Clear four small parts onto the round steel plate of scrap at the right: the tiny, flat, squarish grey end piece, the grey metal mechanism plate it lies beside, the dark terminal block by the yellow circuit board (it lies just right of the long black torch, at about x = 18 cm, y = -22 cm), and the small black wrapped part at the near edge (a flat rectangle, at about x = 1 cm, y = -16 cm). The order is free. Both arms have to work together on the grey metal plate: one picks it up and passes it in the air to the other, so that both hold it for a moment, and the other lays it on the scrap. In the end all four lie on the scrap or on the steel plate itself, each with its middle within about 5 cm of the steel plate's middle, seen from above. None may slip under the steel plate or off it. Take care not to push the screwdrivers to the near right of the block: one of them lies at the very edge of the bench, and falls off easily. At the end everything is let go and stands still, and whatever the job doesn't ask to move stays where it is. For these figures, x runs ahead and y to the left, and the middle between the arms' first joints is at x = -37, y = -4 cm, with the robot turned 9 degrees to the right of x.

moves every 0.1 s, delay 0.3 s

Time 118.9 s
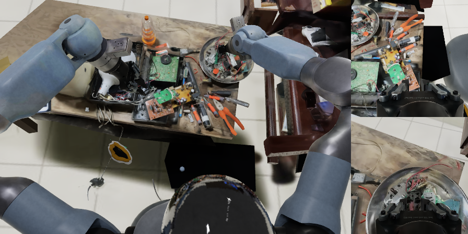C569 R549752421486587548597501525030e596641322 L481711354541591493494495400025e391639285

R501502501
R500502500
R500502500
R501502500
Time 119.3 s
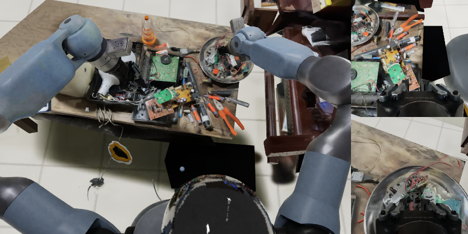C569 R549752421487586548597501525030e594640322 L481711354541591493494495400025e391639285

R501502500
R501502499
hold
Re496497501
R500501500500501500514
R500499501500500499513
R500499500500500500510e503502499
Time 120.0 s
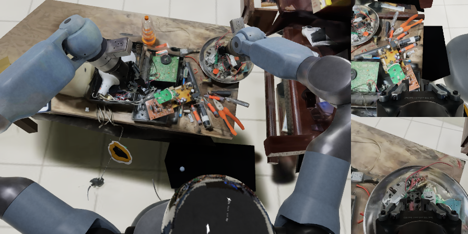C569 R549754421487587548597501525030e594640322 L481711354541591493494495400025e391639285

Re503502499
hold
R499501499
hold
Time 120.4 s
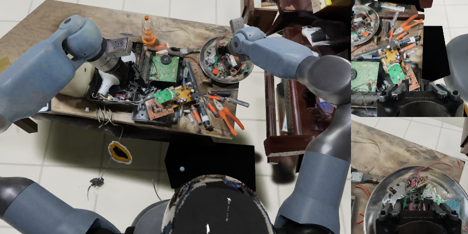C569 R550753422487586549597501524042e594640322 L481711354541591493494495400025e391639285

R502477494
R505455489
R520449489503501501500
R533459484505501501500
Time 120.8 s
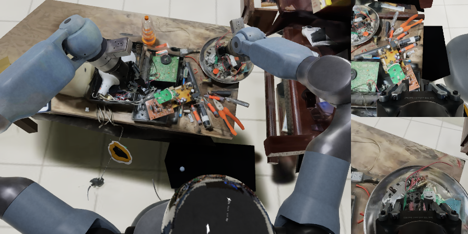C569 R550751420488587547597501524042e597637320 L481711354541591493494495400025e391639285

R542467480504502500500e531470468
R539466481504502501500e527471466
R539464483505502501500
R541465482505502501500
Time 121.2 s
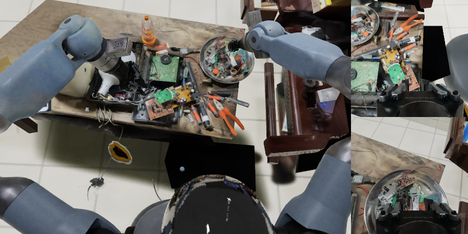C569 R563733414488584552598501522042e608626310 L481711354541591493494495400025e391639285

R538464482504502501500
R539464482504502501500e524484459
R522478490503501501500e512489476
R507493497
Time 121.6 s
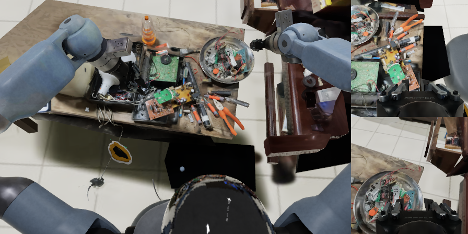C569 R580719407488580558598501519043e619618296 L481711354541591493494495400025e391639285

R498500499
hold
hold
L487508508501500501500e498503499
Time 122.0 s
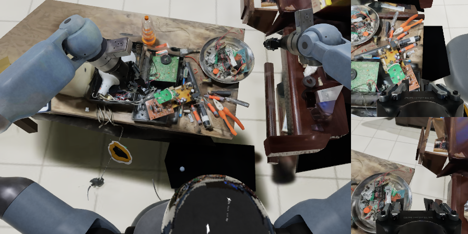C569 R585713405488579560598501518043e624615289 L481711354541591493494495400025e391639285

L454531523504500505500e493513495
L411561533505499510500e487524489
L378583525503499514500e484529485
L363588505499501516500e484529482
L375576486496502516500e487524483
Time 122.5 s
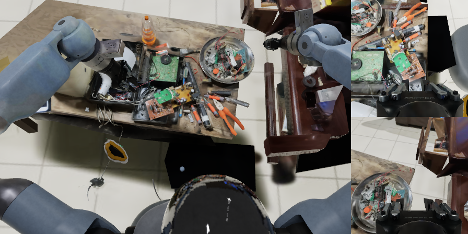C569 R585713405488579560598501518043e624615289 L462723362533594498492501400025e388644283

L416549482496500511500e492515488
L467520490497500504500e497506496
L494504499
hold
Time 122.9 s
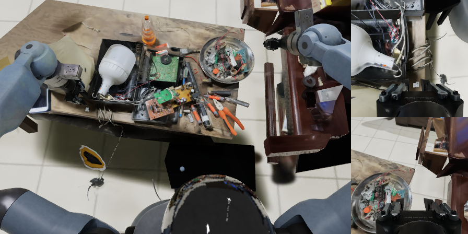C569 R585713405488579560598501518043e624615289 L415753359512599495490496401025e383652277

hold
hold
hold
L502508502e501502503
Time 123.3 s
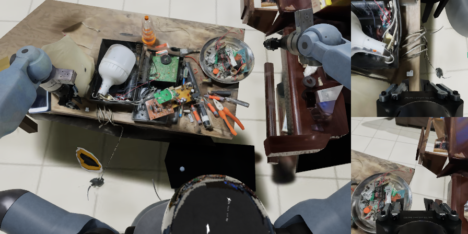C569 R585713405488579560598501518043e624615289 L413754359512599494490495401025e383654277

L505523506e505507510
L506527506e506508512
L503516502e503504506
L500504500
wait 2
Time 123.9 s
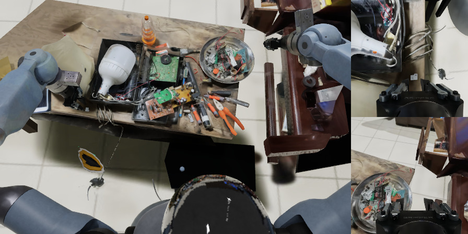C569 R585713405488579560598501518043e624615289 L415762361512599494489495401025e385656280

hold
L501502500
L501504500
L502505499
L502505499
L503505499500501500500
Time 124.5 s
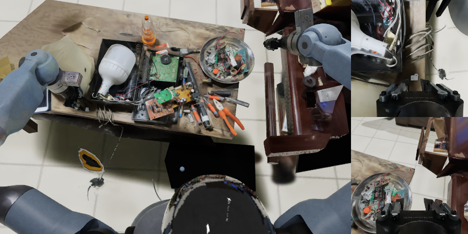C569 R585713405488579560598501518043e624615289 L415762361512599494489495401025e385656281

L502504499
L501503499
L501503499
L501503499
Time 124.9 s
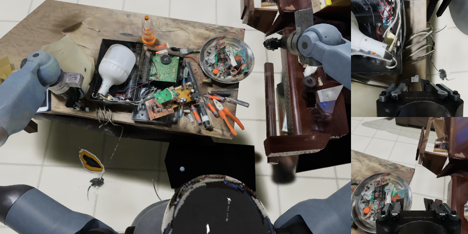C569 R585713405488579560598501518043e624615289 L416764361512599494489495401025e385657281

L500503499
L500504500e502495503
L500504500e502495503
L500500500
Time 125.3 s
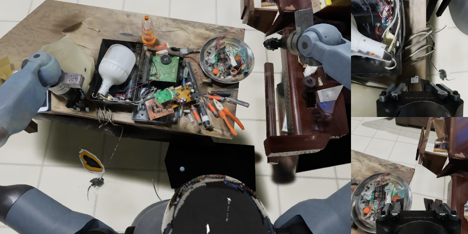C569 R585713405488579560598501518043e624615289 L416765361512599494489495401025e385656281

hold
hold
hold
hold
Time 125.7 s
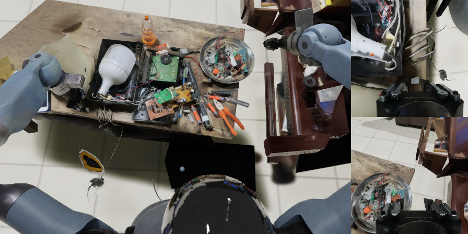C569 R585713405488579560598501518043e624615289 L416765361512599494489495401025e386656282

hold
L500501500
L500501500500500500495
L500501500500500500495
L500501500500500500495
L500501500500500500495
L500501500500500500495
L500501500500500500495
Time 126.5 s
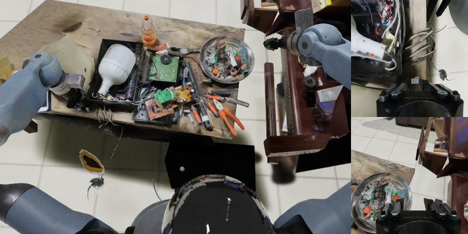C569 R585713405488579560598501518043e624615289 L416765361512599494489495401021e386655282

L500501500500500500495
L500500500500500500495
L500500500500500500495
L500500500500500500495
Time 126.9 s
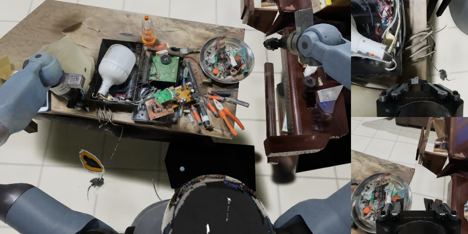C569 R585713405488579560598501518043e624615289 L417765361512599494489496401015e386656282

L500500500500500500508
hold
hold
hold
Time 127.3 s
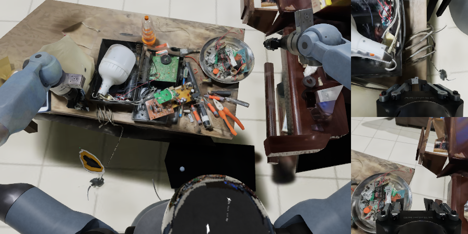C569 R585713405488579560598501518043e624615289 L417765361512599494489496401015e386655282

L499476497
L497452494
L504451499502497496500
L513464500502495493500
L514472496500494492500
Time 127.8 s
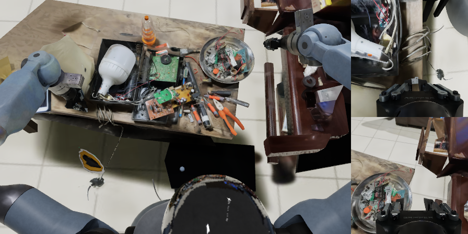C569 R585713405488579560598501518043e624615289 L415757359512599493489494401015e385654279

L514471498500493492500
L518469497501492491500e495490487
L523467496501492489500e495490485
L522467495501492490500
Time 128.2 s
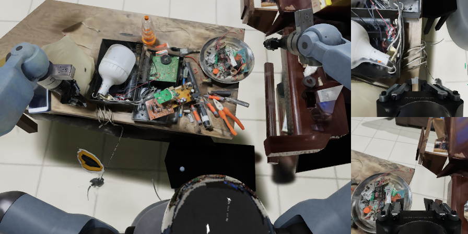C569 R585713405488579560598501518043e624615289 L421744358523597495498495400015e382651273

L523468495500492490500
L525466495500492489500
L525466496501492489500
L514479498501495494500
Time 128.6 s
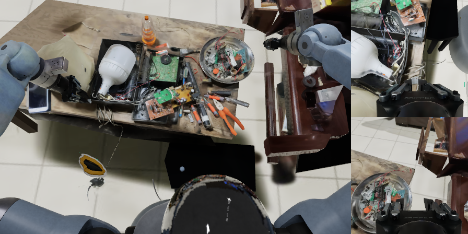C569 R585713405488579560598501518043e624615289 L430731356538593499510495401015e380649267

L505492500
L502497500
L501497500
L500497501
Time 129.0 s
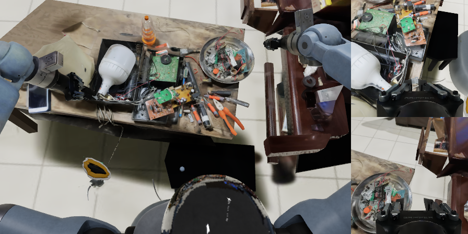C569 R585713405488579560598501518043e624615289 L436723356546589502517494402015e378649263

hold
hold
hold
hold
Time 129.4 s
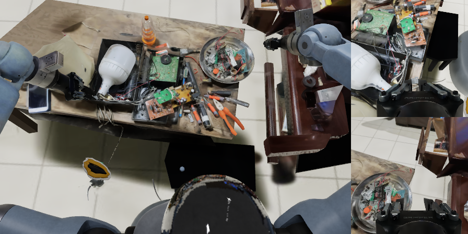C569 R585713405488579560598501518043e624615289 L436722356546589503517495402015e378649263

L502500502e501500502
L508500510502500499500e502499507
L518500521504499498500e505497513
L526500530505497498500e508496520
L534501537505496497500e511496527
L542501543506496496500e515497532
L549502548507495496500e519498536
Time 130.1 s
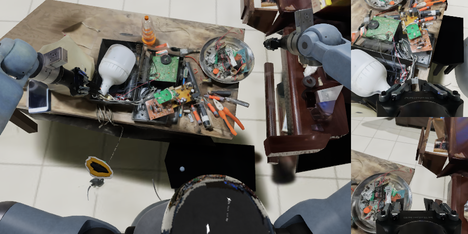C569 R585713405488579560598501518043e624615289 L443721364548587509519500402015e380648268

L556503551507494495500e522499539
L561505551506493494500e527502542
L564509549505491494500e530505542
L567512546505490494500e534507542
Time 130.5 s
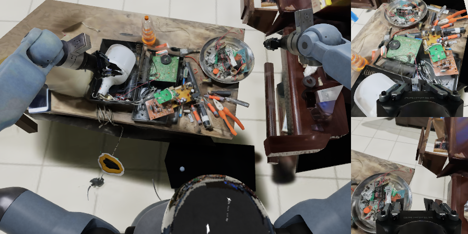C569 R585713405488579560598501518043e624615289 L464720385553582522527509404015e387647282

L570515541504490495500e538510541
L569519536502490496500e541514540
L570522529501489496500e543517537
L567526522500488496500e544519533
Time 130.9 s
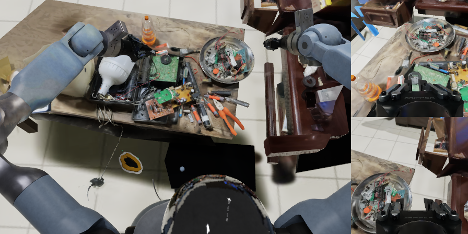C569 R585713405488579560598501518043e624615289 L491722407556574537542514410015e401650299

L565529513499489497500e545520529
L560531507498489498500e545521524
L555531500497490499500e544521520
L550532494496491500500e542521516
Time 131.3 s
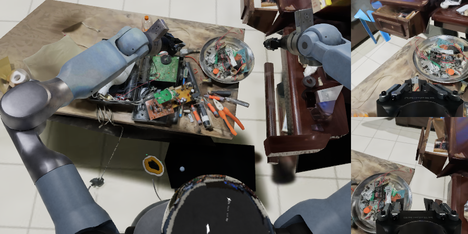C569 R585713405488579560598501518043e624615289 L519731419553570548558512419015e418656314

L544530490496492501500e539520512
L538528486496493502500e535518509
L532524486497494502500e530515506
L526520486497495501500e524512504
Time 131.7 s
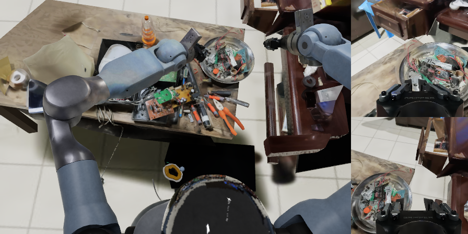C569 R585713405488579560598501518043e624615289 L540743418546572552569508428015e435664321

L517515489497497501500e517509502
L509509494e510506501
L503504498e504503500
L500502500
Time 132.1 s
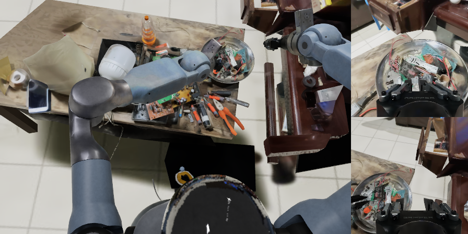C569 R585713405488579560598501518043e624615289 L551751413541575552574506433015e445668324

hold
hold
L500502499
L500502499
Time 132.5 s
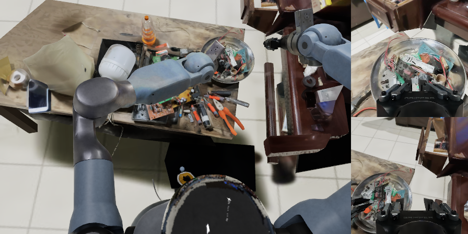C569 R585713405488579560598501518043e624615289 L551751413540575552574506433015e447670324

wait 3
L500502500
L500504501
L500505501
L500505501e507491502
L501506501e507489502
L499503503
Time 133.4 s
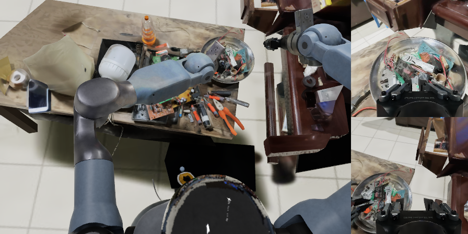C569 R585713405488579560598501518043e624615289 L552753413540576552574506433015e448669324

L499504502
L500504502
L501505501
L500505501
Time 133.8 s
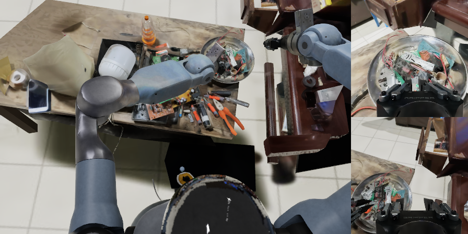C569 R585713405488579560598501518043e624615289 L552754414540576552574506433015e450668324

L500504501e505496501
L500504501e505495501
L499502502
hold
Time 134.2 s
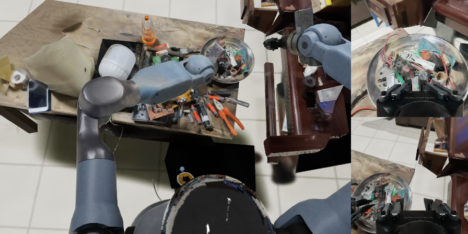C569 R585713405488579560598501518043e624615289 L552757413541576551574505433015e450668324

hold
hold
hold
L500500500500499500514
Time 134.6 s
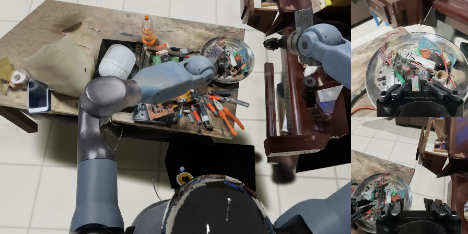C569 R585713405488579560598501518043e624615289 L552757414540576551574506433015e451668325

L500500500500499500508
hold
hold
hold
hold
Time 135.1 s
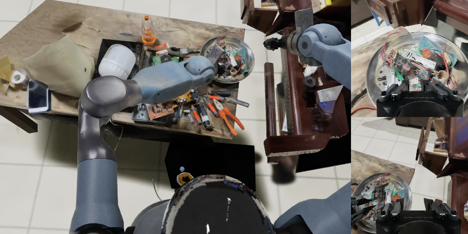C569 R585713405488579560598501518043e624615289 L552757414540576552574506434024e451667325

L496485493
L491471486
L487461481501501500521
L486461476500501500521
L486462474500501500515
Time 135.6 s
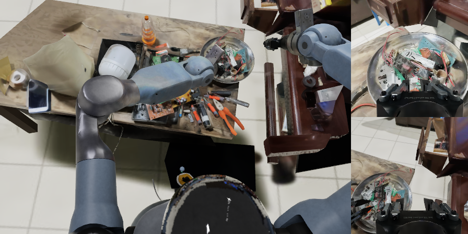C569 R585713405488579560598501518043e624615289 L550752412539576552575506434024e447664324

L487461475501501500505
L493477484e487478495
L500492494e498486498
hold
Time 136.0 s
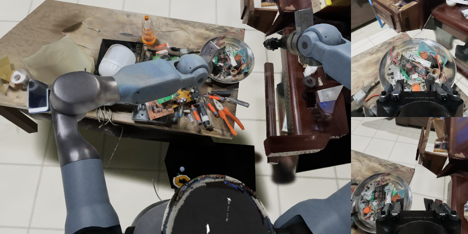C569 R585713405488579560598501518043e624615289 L543737402539576552575506434044e437656322

hold
hold
hold
hold
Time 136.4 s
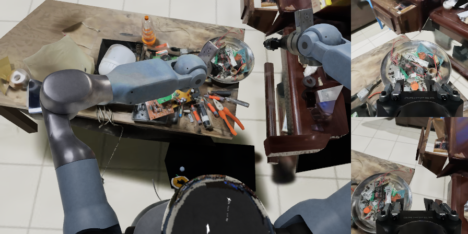C569 R585713405488579560598501518043e624615289 L543735401540575552575507434044e435652321

hold
hold
hold
hold
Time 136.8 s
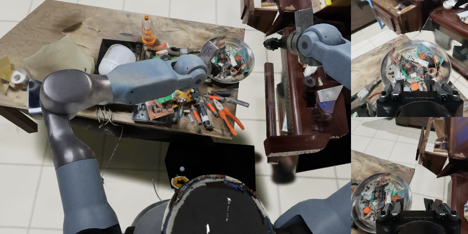C569 R585713405488579560598501518043e624615289 L543735401540575552575507434044e435651321

hold
hold
hold
hold
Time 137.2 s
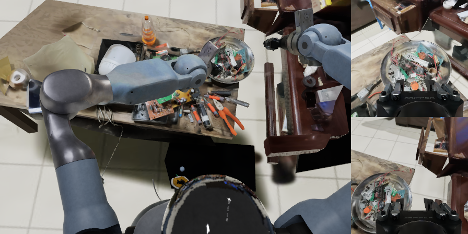C569 R585713405488579560598501518043e624615289 L543735401540575552575507434044e435651321

hold
hold
hold
hold
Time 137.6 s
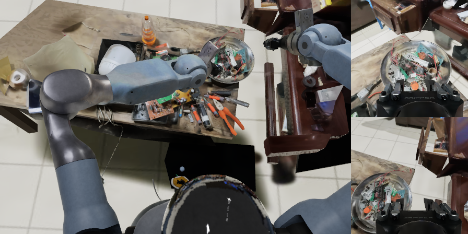C569 R585713405488579560598501518043e624615289 L543735401540575552575507434044e435651321

done
